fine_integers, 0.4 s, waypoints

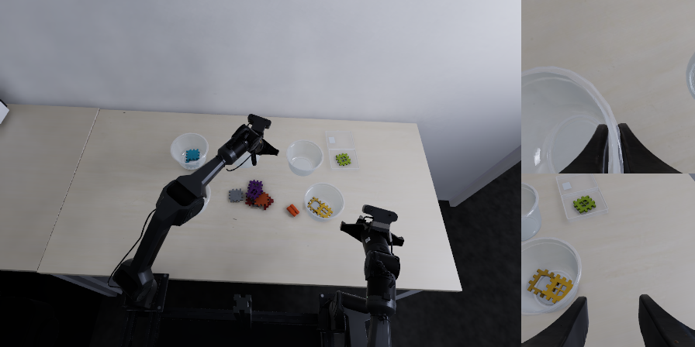R 226 -340 217, 74 -13 -66, -17 -99 0, 36. L 507 4 130, 47 -13 -87, -29 -96 -1, 7. Camera -129 -45 1052, 50 3 -87, 10 -99 2
22558,-34023,21686,27914,-2418,12587,3634,50668,359,13033,29481,-4381,7639,696

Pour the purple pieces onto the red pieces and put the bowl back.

22553,-34029,21681,27913,-2414,12580,3682,54370,261,9351,30614,-7857,11617,344
